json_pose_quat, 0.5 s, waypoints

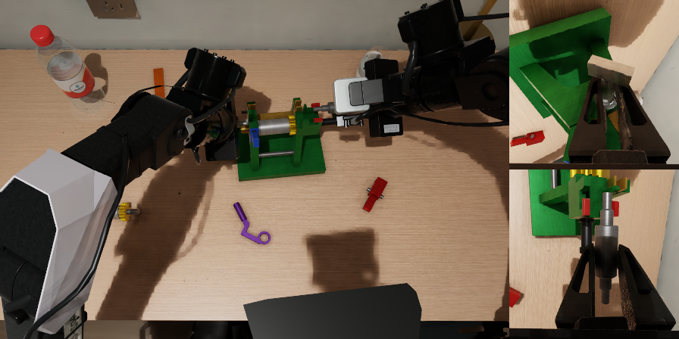R 391 -119 169, 36 50 -79, 91 -1 41, 18. L 419 55 95, 44 -31 -84, 88 -1 47, 12. Camera 100 56 683, 37 -4 -93, -12 -99 0
{"right": {"position": [0.391, -0.119, 0.169], "rotation": [0.036, -0.633, -0.702, -0.325], "gripper": 0.018}, "left": {"position": [0.419, 0.055, 0.095], "rotation": [0.273, 0.708, 0.649, 0.061], "gripper": 0.012}}

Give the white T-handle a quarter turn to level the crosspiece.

{"right": {"position": [0.391, -0.119, 0.168], "rotation": [0.036, -0.633, -0.702, -0.324], "gripper": 0.000}, "left": {"position": [0.420, 0.053, 0.094], "rotation": [0.237, 0.714, 0.659, 0.019], "gripper": 0.023}}
